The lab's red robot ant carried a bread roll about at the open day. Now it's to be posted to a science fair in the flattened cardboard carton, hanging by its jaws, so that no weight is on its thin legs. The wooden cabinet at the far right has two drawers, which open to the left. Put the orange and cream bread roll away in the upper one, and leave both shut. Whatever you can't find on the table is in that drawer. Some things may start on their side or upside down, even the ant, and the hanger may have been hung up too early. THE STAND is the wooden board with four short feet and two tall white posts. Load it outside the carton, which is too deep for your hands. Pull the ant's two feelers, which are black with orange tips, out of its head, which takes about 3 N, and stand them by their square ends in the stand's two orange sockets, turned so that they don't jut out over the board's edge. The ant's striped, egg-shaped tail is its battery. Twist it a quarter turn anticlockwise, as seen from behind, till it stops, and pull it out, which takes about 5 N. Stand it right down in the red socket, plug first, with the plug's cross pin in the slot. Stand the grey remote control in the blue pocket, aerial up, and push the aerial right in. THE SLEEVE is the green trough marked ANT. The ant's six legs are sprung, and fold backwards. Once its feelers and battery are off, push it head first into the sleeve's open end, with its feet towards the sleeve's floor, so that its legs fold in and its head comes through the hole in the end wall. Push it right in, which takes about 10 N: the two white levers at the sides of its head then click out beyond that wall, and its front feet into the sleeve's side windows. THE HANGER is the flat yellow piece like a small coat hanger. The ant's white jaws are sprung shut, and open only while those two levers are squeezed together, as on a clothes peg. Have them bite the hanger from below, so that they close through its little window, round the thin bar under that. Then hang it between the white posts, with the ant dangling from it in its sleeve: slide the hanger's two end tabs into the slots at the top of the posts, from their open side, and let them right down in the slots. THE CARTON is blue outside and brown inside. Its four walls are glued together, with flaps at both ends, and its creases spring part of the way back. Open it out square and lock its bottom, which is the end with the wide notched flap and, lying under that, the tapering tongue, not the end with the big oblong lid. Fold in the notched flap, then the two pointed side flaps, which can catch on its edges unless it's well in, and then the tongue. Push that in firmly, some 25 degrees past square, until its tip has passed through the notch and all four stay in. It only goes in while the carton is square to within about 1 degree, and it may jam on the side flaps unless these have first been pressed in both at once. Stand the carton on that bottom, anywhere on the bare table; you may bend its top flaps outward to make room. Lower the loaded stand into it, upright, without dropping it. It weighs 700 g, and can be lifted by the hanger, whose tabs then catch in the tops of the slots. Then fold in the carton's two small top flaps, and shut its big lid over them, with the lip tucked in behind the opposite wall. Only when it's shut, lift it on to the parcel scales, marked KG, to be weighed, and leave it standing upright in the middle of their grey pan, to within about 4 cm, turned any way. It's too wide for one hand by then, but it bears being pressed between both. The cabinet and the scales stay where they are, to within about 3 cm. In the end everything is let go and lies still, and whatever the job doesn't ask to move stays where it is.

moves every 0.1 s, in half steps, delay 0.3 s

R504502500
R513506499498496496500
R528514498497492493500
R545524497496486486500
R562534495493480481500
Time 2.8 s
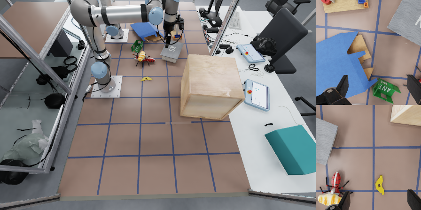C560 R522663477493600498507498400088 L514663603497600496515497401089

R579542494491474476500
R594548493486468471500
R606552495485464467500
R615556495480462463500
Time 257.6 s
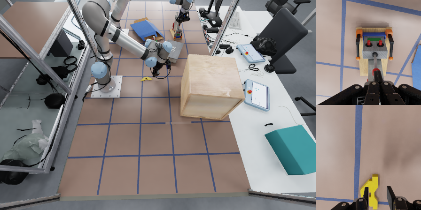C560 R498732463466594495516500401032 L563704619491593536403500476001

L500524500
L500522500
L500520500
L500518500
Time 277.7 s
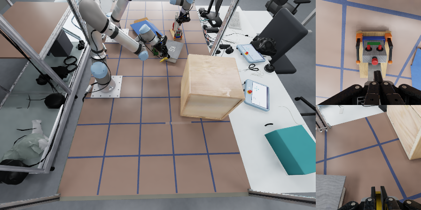C560 R534705498571570491476511403011 L564704616491593536403500476001

R444354650587516435490
R433372631586512442490
R427390609579508452490
R431408588570506461490
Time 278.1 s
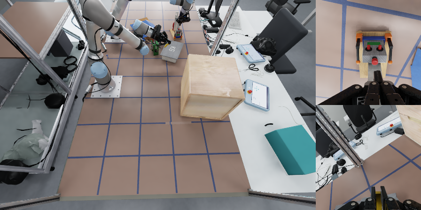C560 R534685520590543499476549416011 L564704616491593536403500476001

R439428568558504468490
R453450546543502478490
R470468530529502486490
R483482517516500492490
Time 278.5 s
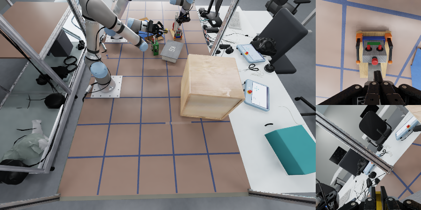C560 R526671534597522506486577438011 L564704616491593536403500476001

R491490509509500496490
R497494504
R499496503
hold
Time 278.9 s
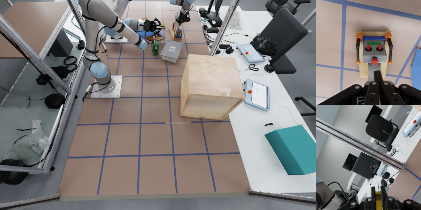C560 R522666538599514508492586450011 L564704616491593536403500476001

hold
hold
hold
hold
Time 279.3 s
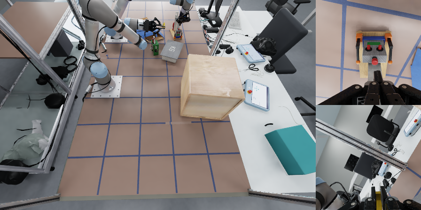C560 R521665539599513508492587451011 L564704616491593536403500476001

L495494494497500499500
L479480474487502501500
L457458445472502502500
L429430410455504503500
L402400376440506504500
L378372343427508504500
L358344319415508502500
L386372355432506501500
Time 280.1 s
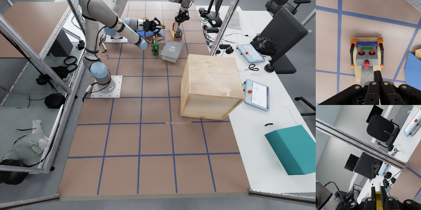C560 R521666539599513508492587451011 L559700610490596527403496477001

L378358348428506498500
L374348345428506496500
L369334338425506495500
L397366374440504495500
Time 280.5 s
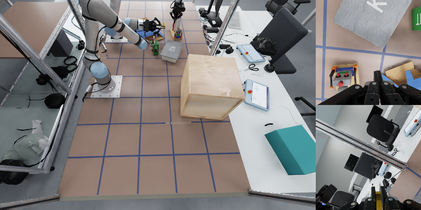C560 R521666539599513508492587451011 L545684591489599496402489483001

L402368385445504495500
L415384403453502493500
L432406421463502495500
L452434445474502497500
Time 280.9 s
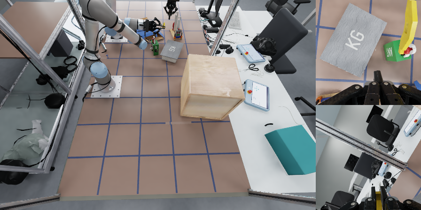C560 R521666539599513508492587451011 L530667574490594468402486488001

L471460467483502497500
L483478483490500498500
L492488493
L496494497
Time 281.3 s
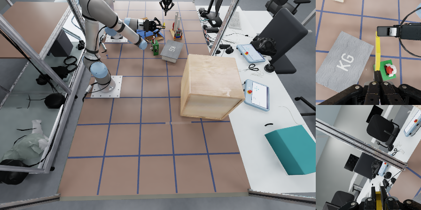C560 R521666539599513508492587451011 L522655564492588453401486492001

hold
hold
hold
hold
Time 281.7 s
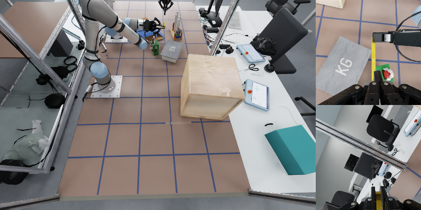C560 R521666539599513508492587451011 L520653562492587451401487492001

hold
L500510496502500499530
L500520491502500499530
L500522491503500501530
L499526487503500501530
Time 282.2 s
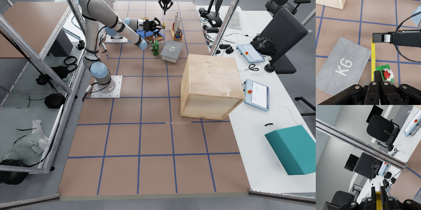C560 R521666539599513508492587451011 L520653562493586450401487492001

L499526487501500502515
L500528487
L500530487
L500528487
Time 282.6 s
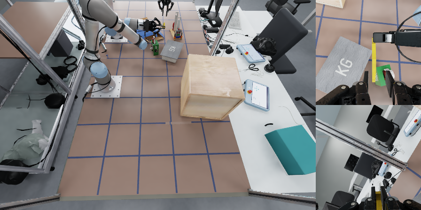C560 R521666539599513508492587451011 L520655561493587451401487492030

L499526487
L499524487
L500520491
L500518491
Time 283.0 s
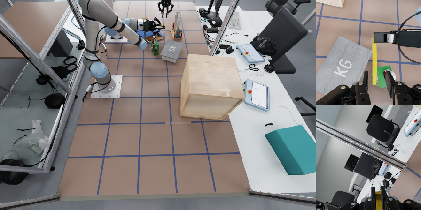C560 R521666539599513508492587451011 L520658560493587451401487492031

L500516491
L498516492
L498516492
L498514492
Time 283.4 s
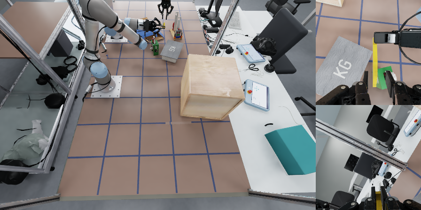C560 R521666539599513508492587451011 L520660559493587451401487492031

L499514494
L499512494
L499510494
L499510494
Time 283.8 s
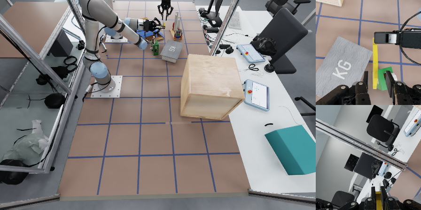C560 R521666539599513508492587451011 L520662558492587451401487492031

L499510494
L499510494
L500510496
L500510496
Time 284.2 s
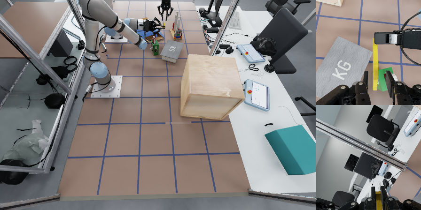C560 R521666539599513508492587451011 L520663557493587451401487492031

L500510496
L499510494
L499510494
L499512494
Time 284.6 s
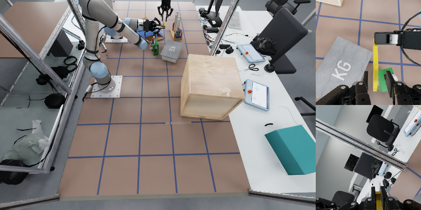C560 R521666539599513508492587451011 L520664557493587451401487492031

L500510496
L498508496
L499506498
L499504498
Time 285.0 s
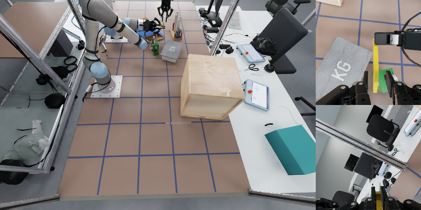C560 R521666539599513508492587451011 L520664556493587451401487492031

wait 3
L501504497
L501506497
L500506496502500499500
L500506496
L500506496
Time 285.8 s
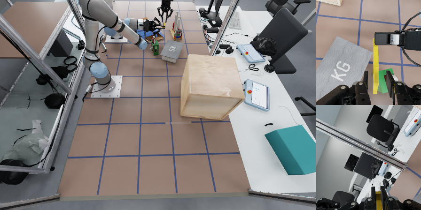C560 R521666539599513508492587451011 L520665556492587451401487492031

L498506496
L499506498503500501500
L499506498
L499504498
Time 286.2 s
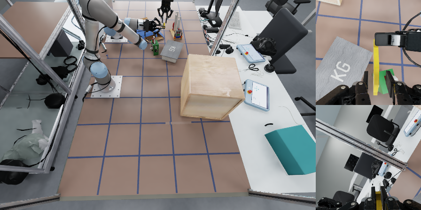C560 R521666539599513508492587451011 L520666555492587451401487492031

hold
L500500500502502499470
L503498501502502499470
L501498502501500497470
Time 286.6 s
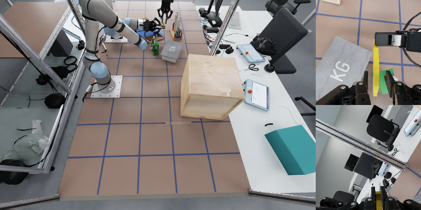C560 R521666539599513508492587451011 L520667555492587452401486492031

hold
L500500500500500500485
L500500500500500500493
L500500500500500500493
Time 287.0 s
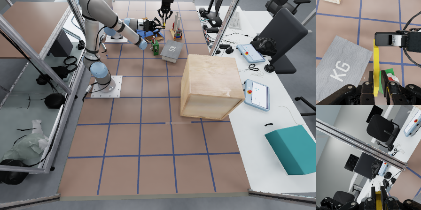C560 R521666539599513508492587451011 L520667555492588453401487492012

L500500500500500500493
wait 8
R500500500500500500540
R500500500500500500540
R500500500500500500540
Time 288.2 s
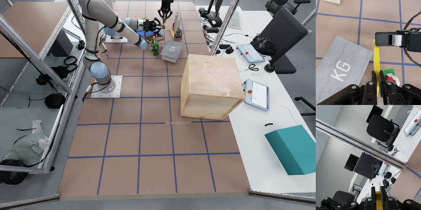C560 R521666539599513508492587451011 L520667555492588453401487492008

R500500500500500500540
R500500500500500500540
R500500500500500500537
R500500500500500500522
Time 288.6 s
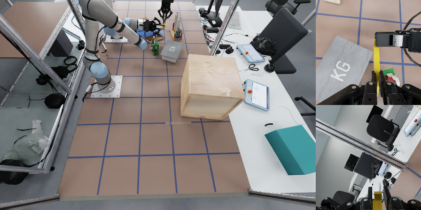C560 R521666539599513508492587451029 L520667555492588453401487492008

R500500500500500500522
R500500500500500500515
hold
hold
